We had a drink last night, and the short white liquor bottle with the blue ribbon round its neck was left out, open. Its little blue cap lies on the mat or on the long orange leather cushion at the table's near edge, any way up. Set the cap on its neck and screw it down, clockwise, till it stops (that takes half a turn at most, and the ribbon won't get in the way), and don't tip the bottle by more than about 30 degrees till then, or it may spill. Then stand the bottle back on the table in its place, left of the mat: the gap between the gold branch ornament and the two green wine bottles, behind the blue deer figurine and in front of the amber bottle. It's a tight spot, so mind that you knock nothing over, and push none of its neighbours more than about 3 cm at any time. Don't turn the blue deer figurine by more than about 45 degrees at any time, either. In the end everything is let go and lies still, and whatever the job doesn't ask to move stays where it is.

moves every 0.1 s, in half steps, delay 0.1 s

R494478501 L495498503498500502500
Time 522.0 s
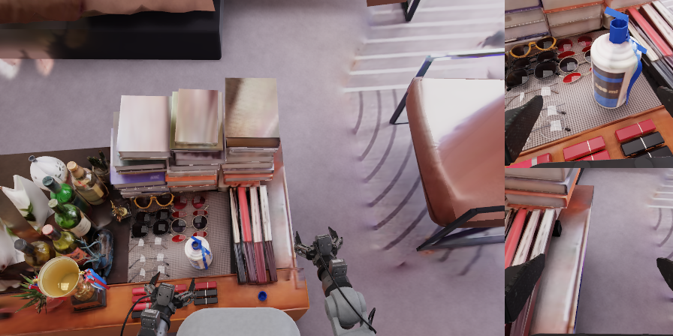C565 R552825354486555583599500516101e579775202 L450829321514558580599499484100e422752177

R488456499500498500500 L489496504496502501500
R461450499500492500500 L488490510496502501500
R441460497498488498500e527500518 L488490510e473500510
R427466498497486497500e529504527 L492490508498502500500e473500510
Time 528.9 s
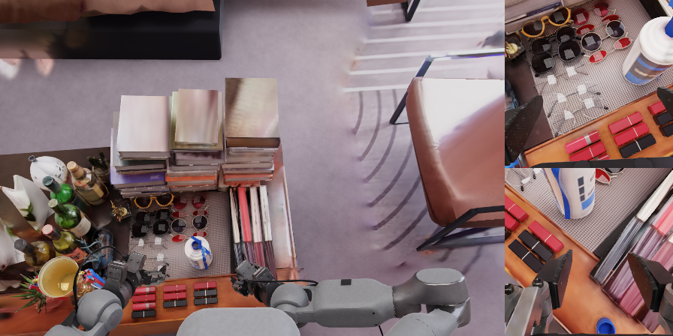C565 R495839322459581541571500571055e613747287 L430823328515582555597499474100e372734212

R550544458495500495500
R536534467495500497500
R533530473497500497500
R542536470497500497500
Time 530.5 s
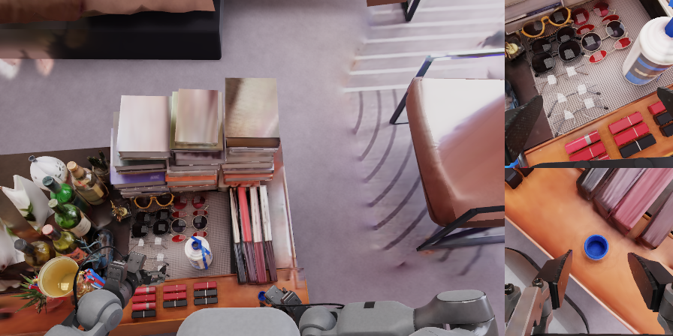C565 R517857306464586536571500571055e622743276 L430823328515582555597499474100e372734212

R508508490
R503504495
hold
hold
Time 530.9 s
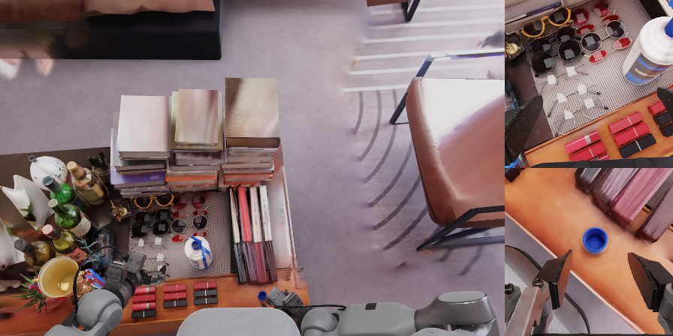C565 R518858305464586536571500571055e622744276 L430823328515582555597499474100e372734212

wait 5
R493508503
R488518508
R485524511
R489522512
R490518510
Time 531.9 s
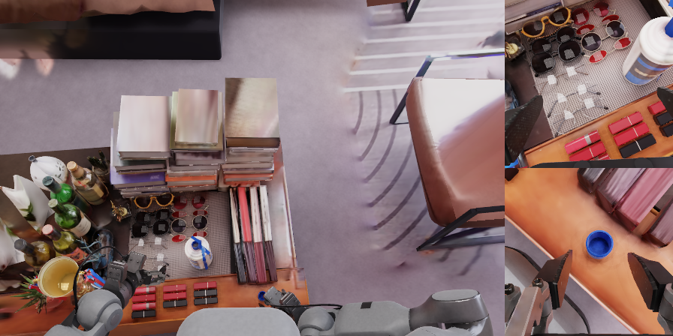C565 R516862307464586536571500571055e620746277 L430823328515582555597499474100e372734212

R492514508
R492512508
R496508507
R494508507
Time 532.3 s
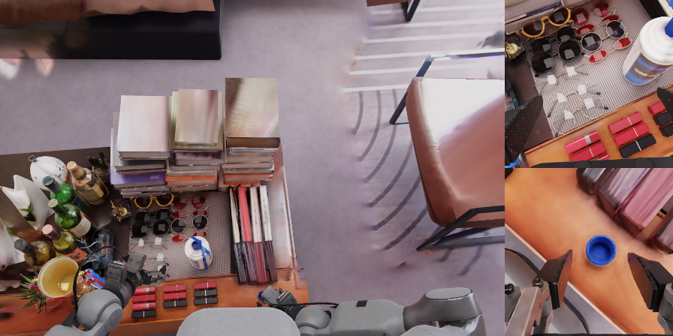C565 R515865308464586536571500571055e618748278 L430823328515582555597499474100e372734212

R494510507
R494510507
R499506504
hold
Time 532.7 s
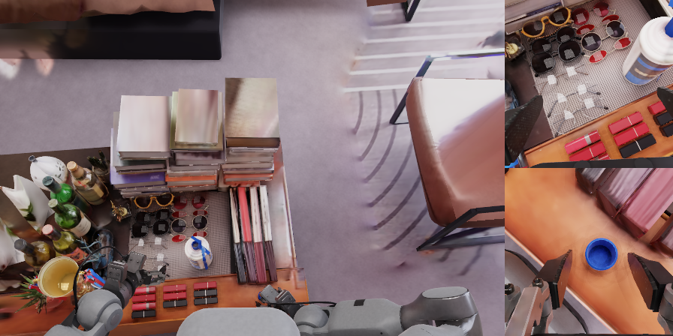C565 R514867309464586536571500571055e617749279 L430823328515582555597499474100e372734212

hold
hold
R498500502498500500460
R498500502498500500460
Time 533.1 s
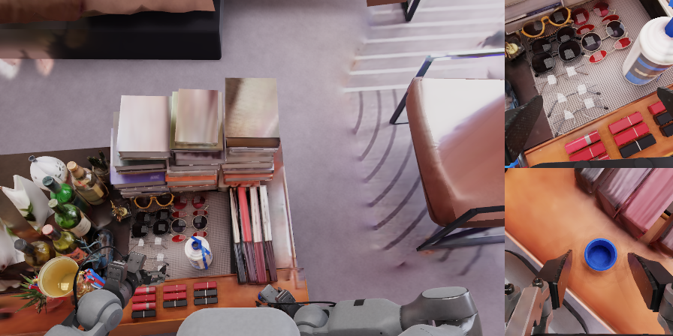C565 R514867308464586535571501571045e617749279 L430823328515582555597499474100e372734212

R500498502500500498460
R502498502500500498474
R498498500500500500474
R498498500500500500474
